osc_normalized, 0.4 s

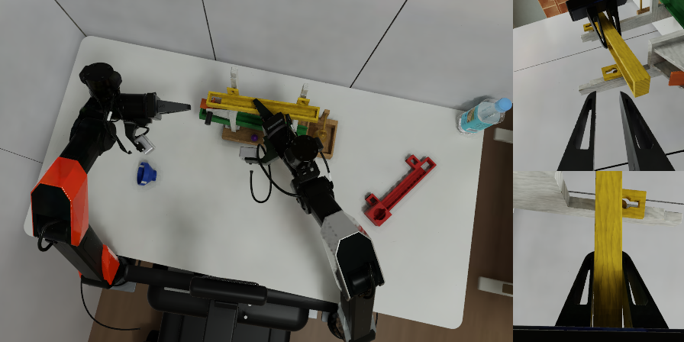R 464 19 209, 69 72 -7, -1 10 99, 19. L 414 177 240, 24 -97 -11, 21 16 -96, 21. Camera 163 -35 1047, 17 3 -98, 21 -98 1

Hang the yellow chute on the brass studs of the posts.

[0.003, 0.005, 0.006, 0.000, 0.000, 0.000, 1.00, 0.000, 0.000, 0.000, 0.000, 0.000, 0.000, 0.52]
